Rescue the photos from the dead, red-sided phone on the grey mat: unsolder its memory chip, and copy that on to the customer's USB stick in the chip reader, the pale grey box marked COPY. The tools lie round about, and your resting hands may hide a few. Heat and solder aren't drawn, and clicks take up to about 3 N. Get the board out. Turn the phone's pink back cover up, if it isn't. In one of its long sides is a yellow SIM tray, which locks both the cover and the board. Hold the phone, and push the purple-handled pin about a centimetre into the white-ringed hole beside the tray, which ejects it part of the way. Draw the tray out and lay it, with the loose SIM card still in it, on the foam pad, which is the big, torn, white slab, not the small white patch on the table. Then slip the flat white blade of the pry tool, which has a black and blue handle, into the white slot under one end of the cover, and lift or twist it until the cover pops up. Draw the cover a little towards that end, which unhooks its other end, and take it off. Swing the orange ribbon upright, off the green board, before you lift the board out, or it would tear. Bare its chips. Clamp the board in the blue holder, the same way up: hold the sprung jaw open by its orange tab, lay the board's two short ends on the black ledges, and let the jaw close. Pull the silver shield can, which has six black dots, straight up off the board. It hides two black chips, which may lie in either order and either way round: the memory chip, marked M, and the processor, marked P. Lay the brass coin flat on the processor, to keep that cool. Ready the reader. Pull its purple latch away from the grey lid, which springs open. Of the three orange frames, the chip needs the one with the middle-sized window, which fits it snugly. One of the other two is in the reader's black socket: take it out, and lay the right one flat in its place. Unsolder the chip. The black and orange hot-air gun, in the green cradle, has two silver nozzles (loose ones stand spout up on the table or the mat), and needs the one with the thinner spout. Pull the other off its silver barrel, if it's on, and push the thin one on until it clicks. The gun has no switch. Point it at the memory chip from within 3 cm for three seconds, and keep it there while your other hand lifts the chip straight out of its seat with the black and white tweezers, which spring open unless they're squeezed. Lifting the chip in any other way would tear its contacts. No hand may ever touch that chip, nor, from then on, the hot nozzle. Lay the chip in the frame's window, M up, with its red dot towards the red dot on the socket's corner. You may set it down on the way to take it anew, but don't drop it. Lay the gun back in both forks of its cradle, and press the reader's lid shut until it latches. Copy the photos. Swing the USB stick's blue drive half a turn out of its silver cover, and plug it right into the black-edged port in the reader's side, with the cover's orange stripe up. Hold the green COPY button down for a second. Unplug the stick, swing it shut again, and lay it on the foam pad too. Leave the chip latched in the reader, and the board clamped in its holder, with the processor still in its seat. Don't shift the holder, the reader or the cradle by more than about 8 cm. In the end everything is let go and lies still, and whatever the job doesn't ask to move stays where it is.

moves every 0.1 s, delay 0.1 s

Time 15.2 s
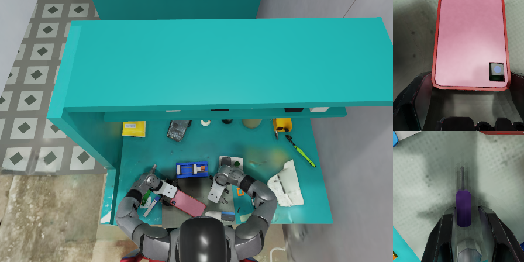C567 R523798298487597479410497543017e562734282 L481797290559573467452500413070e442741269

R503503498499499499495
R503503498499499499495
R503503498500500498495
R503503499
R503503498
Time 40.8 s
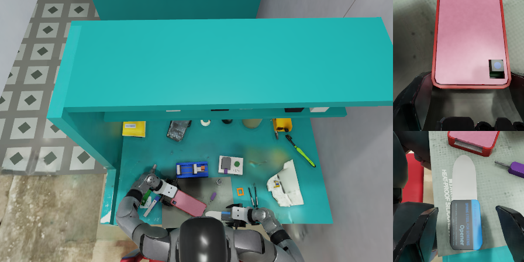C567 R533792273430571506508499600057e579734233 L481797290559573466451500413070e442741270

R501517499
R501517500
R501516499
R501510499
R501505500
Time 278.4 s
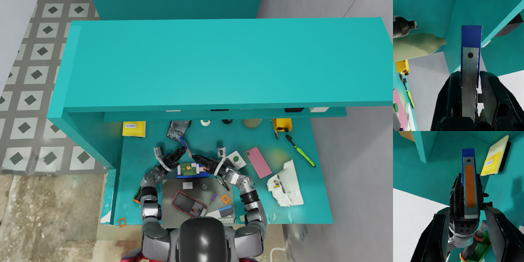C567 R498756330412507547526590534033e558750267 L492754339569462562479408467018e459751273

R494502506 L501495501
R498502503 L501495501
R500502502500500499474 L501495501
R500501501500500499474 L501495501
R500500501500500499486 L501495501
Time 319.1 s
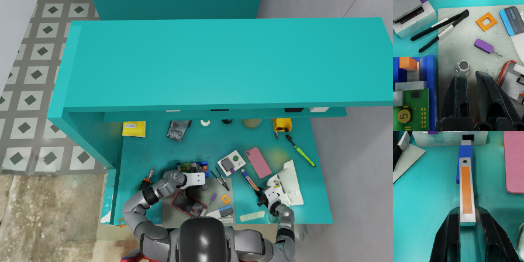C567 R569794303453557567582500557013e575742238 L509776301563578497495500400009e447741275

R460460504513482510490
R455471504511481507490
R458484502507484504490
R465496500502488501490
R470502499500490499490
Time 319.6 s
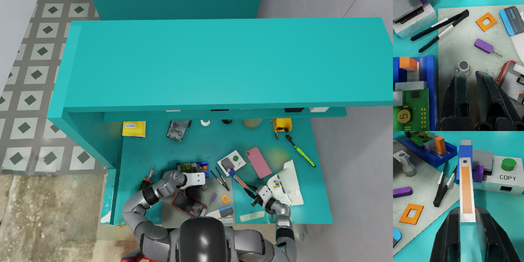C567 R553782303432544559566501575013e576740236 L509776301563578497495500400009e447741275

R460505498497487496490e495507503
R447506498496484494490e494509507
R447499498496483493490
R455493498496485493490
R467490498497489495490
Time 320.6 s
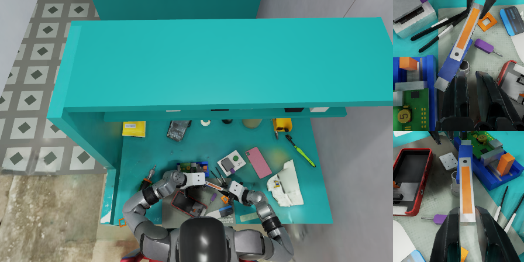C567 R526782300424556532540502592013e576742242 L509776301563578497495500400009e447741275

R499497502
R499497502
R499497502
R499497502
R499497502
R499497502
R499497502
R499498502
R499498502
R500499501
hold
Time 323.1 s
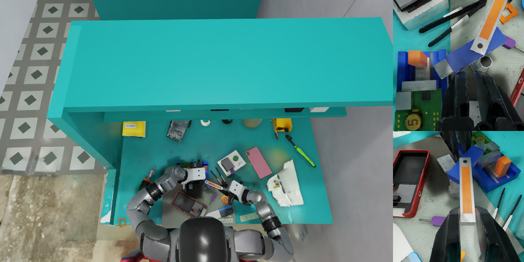C567 R526781301424556533540500592013e575742243 L509783307562579498496500400009e451742277

L514498510
L516498507
L518498504
L518498500
L519498497
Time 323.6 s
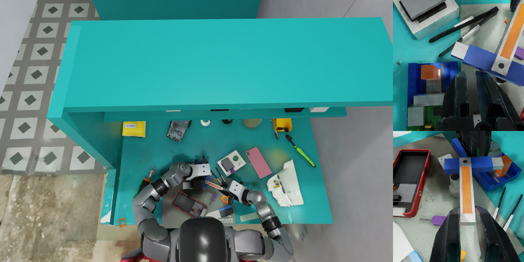C567 R526781301424556533540500592013e575742242 L514783311561579498497500400009e456742280

L517498493
L517498490
L513497488
L511498486
R500499502 L508499486
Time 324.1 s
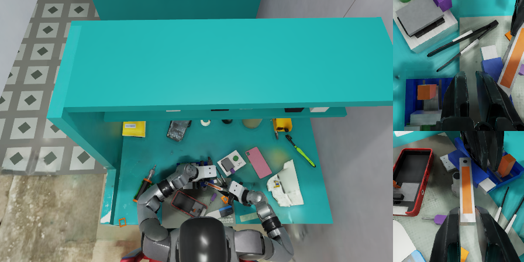C567 R526781300424556532539501592013e575742242 L519783310561579501498503400009e459743281

R500499503 L508499483498502499500
R501498503 L508498484498503498500
R501498504 L507499486497504498500
R501497505 L508499493497504499500
R501497505 L509499498496503499500
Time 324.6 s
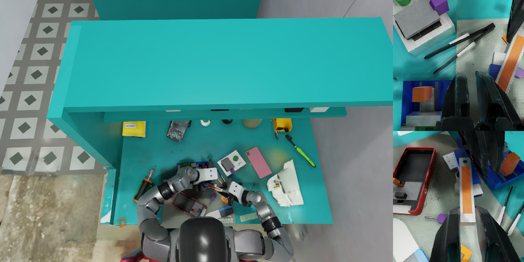C567 R526782299423557530538502592013e575742242 L520782308561579503499505400009e459744280

R501497505 L507491498497502500500
R501497503 L505483498
R501498502 L504479497
L503480499
L503487499
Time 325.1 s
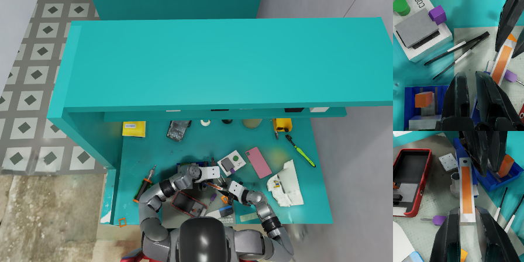C567 R526781301424556533540500592013e575742242 L522778308561579500497502400009e461742282

L502493500
L502496500
L502495500
L502495500
L502496500
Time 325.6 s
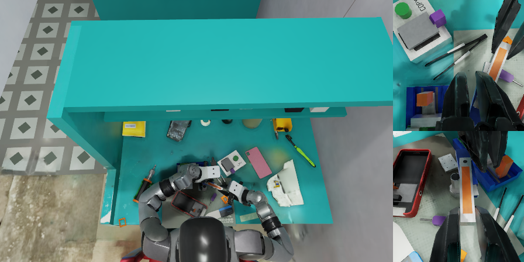C567 R526781301424556533540500592013e575742242 L522777308561579499497501400009e461742283

L502496500
L502496500
L502496500
L502496500
L502496501
L502497501
L502498500
L502498500
L502498500
L502498500
L502498500
L502498500
L502498500
L502498500
L502498500
L502498500
L501498501
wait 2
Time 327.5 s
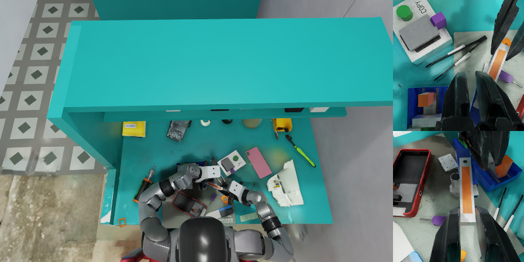C567 R526781301424556533540500592013e575742242 L522776308561579500497502400009e461741283

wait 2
L500496500
L500492501499501500500
L501493501
L501497500
L500506500
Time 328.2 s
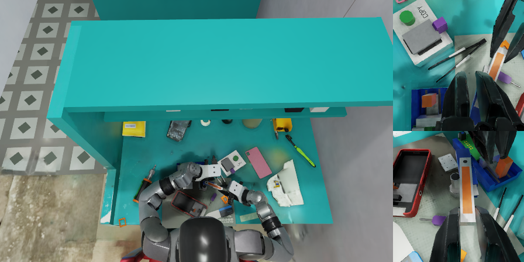C567 R526781301424556533540500592013e575742242 L523773308562579499496501400009e461740284

L500512500
L500511500
L500507499
L499503499
L499503499
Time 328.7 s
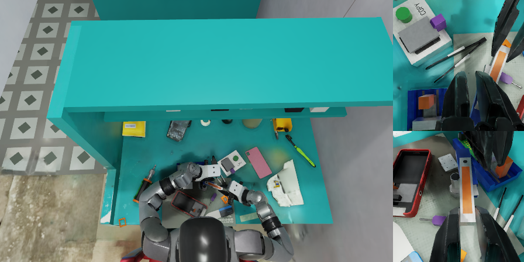C567 R526781301424556533540500592013e575742242 L523776308562578497496500400009e461741283

L499503499
L500503499
L500503499
L499503499
L499503499
L499503499
L499503499
L499503499
L500502499
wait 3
L500506500
L500511500
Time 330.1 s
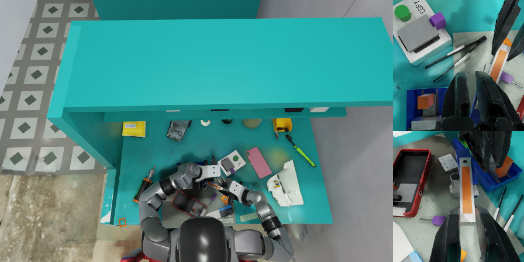C567 R526781301424556533540500592013e575742242 L523776308562579497496500400009e461741283

L499515501
L499516502
L499512498
L498508494
L497505491
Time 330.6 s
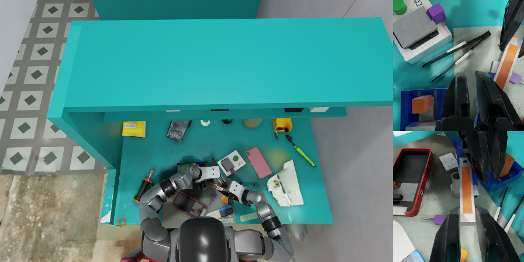C567 R526782300424557532540501592013e575742242 L523782308562578499496501400009e461743282

R499498502 L498503489
R499498502 L497503492
R499498503 L497504494497501501500
R500498503 L499503499497501501500
R500499503 L501503503497501501500
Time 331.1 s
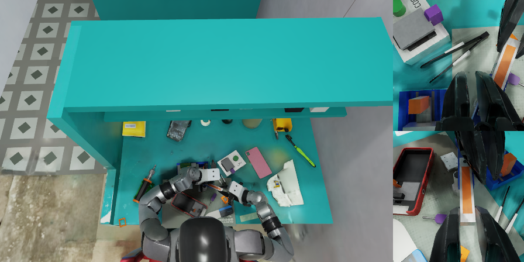C567 R526782300424557531539501592014e576742242 L523781307563578500496503400009e461744281

R500498503 L500495503497500502500
R499498502 L499486501
L499482499
L500481500
L499489501
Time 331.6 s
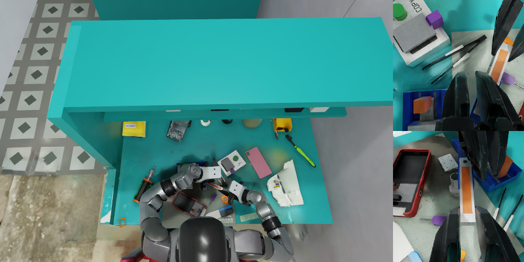C567 R526781301424556533540500592014e576742243 L523778307561579497495501400009e462742283

L499494501
L499497501
L500497501
L500497501
L499497501
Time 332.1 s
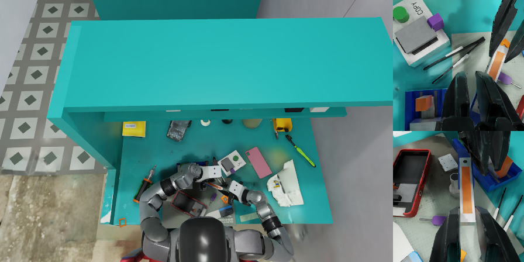C567 R526781301424556533540500592014e576742243 L523776307561579497495500400009e462741283

L500497501
L500497501
L500498502
L500498502
L500498502
L500497502
L500497501
L500498501
hold
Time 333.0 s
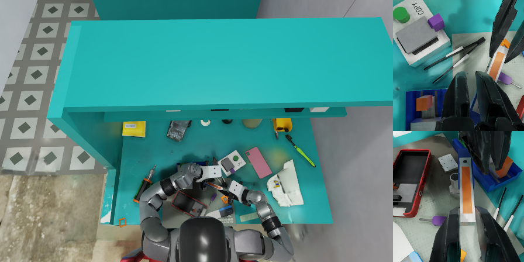C567 R526781301424556533540500592014e576742242 L523776308561579497495500400009e461741283

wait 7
R515502497500508500490 L485497498501495497500
R531503495500516500490 L470493495501491493500
R552504493500526500490 L452487490501486489515
R565503494502533500490 L445481488501484486515
R574504494502537499490 L439479488502480488521
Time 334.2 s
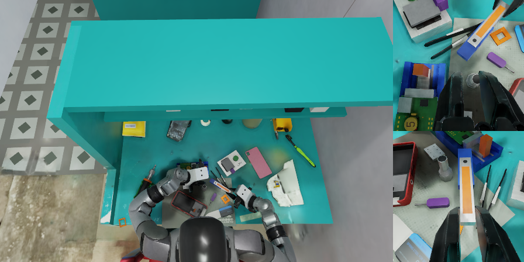C567 R538783298433557547559502581014e575740234 L510775305566575505509498400019e450744273

R576503494502538499490 L439477489503478491514
R578504492502538499490 L437478490503475496519
R579505490501538499490e485503483 L435479491503473500513
R580506488500538499490e486507489 L433479492501472504513
R580507485499538498490 L430480493499472507507
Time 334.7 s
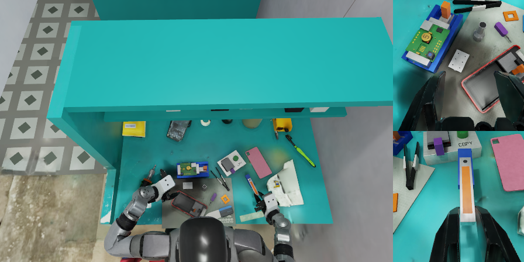C567 R571785298469555578593501536014e571738222 L481769297564570530546496411049e433741247

R575508483498536499490 L430480492496473510509
R568508484498533499490 L431480490493475512506e492480480
R555509486498527500490 L440482491492479512500
R544511486498521500490 L447485491491481511500
R527516488498513500490 L459491491491486509500
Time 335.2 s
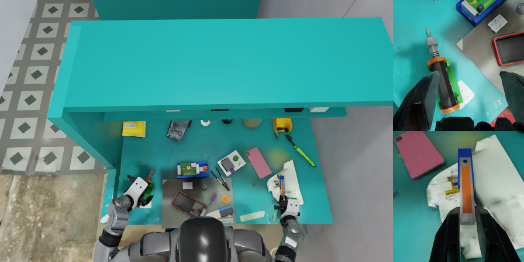C567 R599788295509555583599501489014e569742223 L454760293539581544575500433059e430733235

R515519490498507499490 L469495492492489506500
R508514492498503499490 L482499495495493503500
R504508493497500498490 L490501496497496502500
R501505494497499499490 L494503497498498502500
R500503495 L495503497498498502500
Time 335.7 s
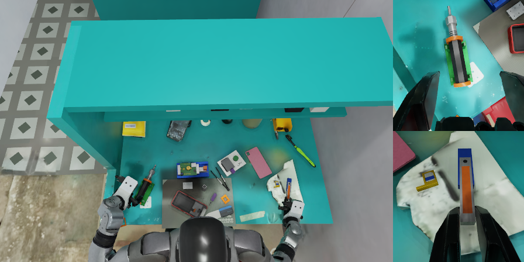C567 R605792294517555582598502479014e568744226 L445757292530585543581500442059e428728235

R500503495 L495503497498498501500
R501503495 L496503497498498501500
R501503495 L496503497
R501503495 L496503497
R501503495 L496503497
R501503495 L496504497
R500503496 L496504497
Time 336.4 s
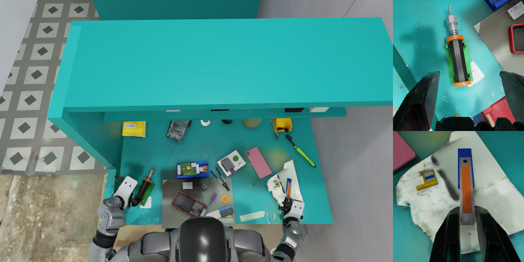C567 R605792293517555582598502479014e568744226 L445757292530585543582500442059e428728235

R500502497 L496504497
L496504497
L496504497
L496504497
L496504497
L496504497
L497503497
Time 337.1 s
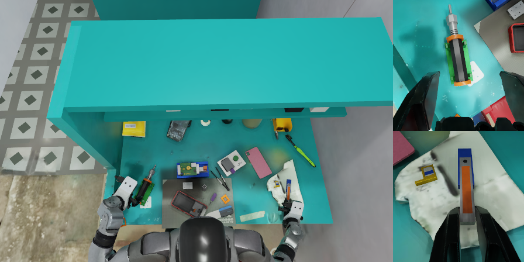C567 R605793293516556581598501480014e568744226 L445757291530585543582500443059e428728235

L498502498
hold
hold
hold
R500503500
R500506500
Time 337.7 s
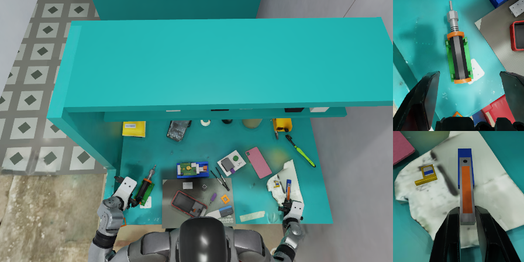C567 R605793292517556581598501480014e568744226 L444758291529586542582500443059e428728234

R500506500
R499503500
R499502500500501500514
R498501501500501501512
R498501501501500501509
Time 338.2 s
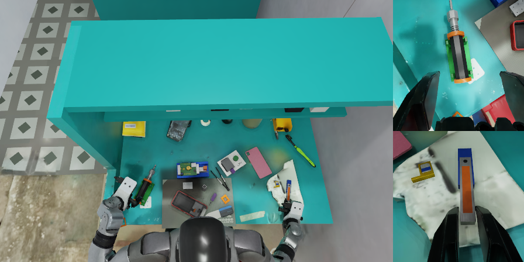C567 R605794292517556581598500480020e568744227 L444758291529586542582500443059e428728234

R498501501
hold
hold
hold
hold
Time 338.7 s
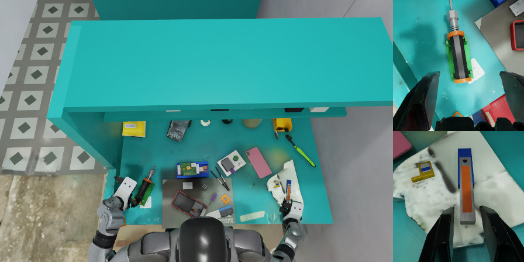C567 R605795292517556581598500480025e568744226 L444758291529586542582500443059e428728234

R499491501
R500481500
R500470501500500500510
R501463504501501500510
R500463504501501500523
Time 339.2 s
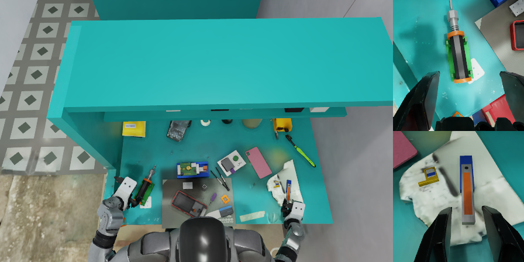C567 R605789291516557580598499480032e569741223 L444758291529586542582500443059e428728234

R500464504502501501518
R500471503502500501517
R501477502502500501509
R501486501501501500505
R502492501
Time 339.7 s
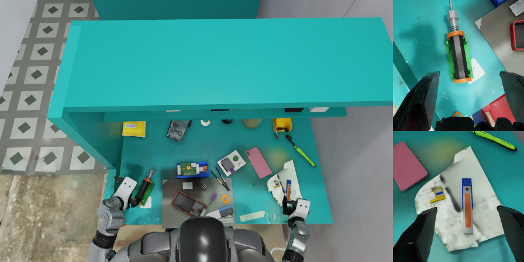C567 R604777292516557581598500481059e571736219 L444758291529586542582500443059e428728234

R502495501
R502497500
R502496500
R502497500
R502497500
R502497500
R502497500
R502497500
R502497500
R502497500
R502497500
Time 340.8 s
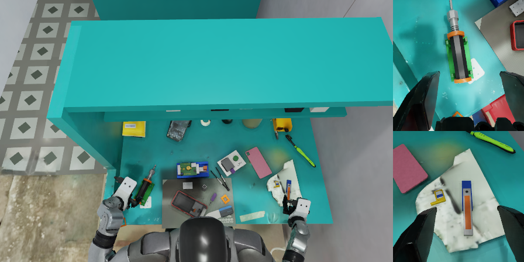C567 R604776292516557581598500480060e571735218 L444758291529586542582500443059e428728234

R501498499
hold
hold
hold
hold
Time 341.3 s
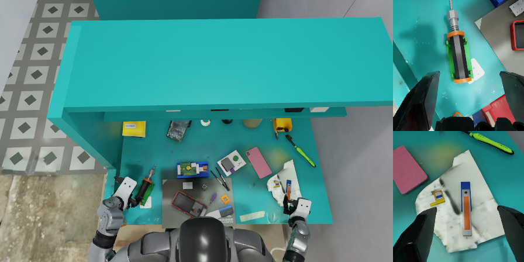C567 R605776292517556581598500480060e571735218 L444758291529586542582500443059e428728234

hold
hold
hold
hold
hold
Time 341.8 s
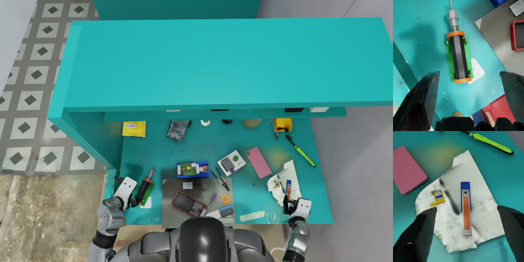C567 R605776292517556581598500480060e571735218 L444758291529586542582500443059e428728234

hold
hold
hold
hold
hold
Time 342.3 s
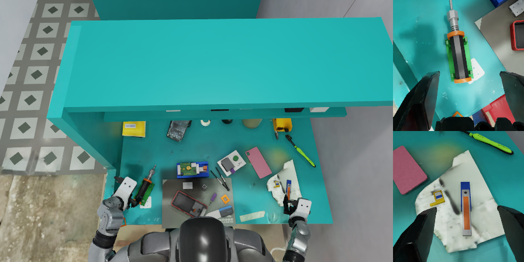C567 R605776292517556581598500480060e571735218 L444758291529586542582500443059e428728234

done
